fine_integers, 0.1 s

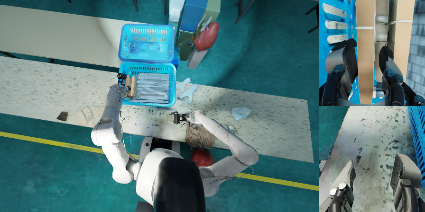R 358 14 176, -15 92 -37, 99 16 -1, 54. L 583 427 129, 47 11 -88, 10 -99 -7, 30. Camera 299 81 1013, 17 3 -98, 15 -99 0
35799,1415,17642,-13424,-15617,-9016,5373,58315,42743,12918,-29540,-1202,-7395,3039

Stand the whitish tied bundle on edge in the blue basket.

35809,1415,17652,-13415,-15609,-9006,5360,58148,42729,12854,-29576,-1221,-7297,3664
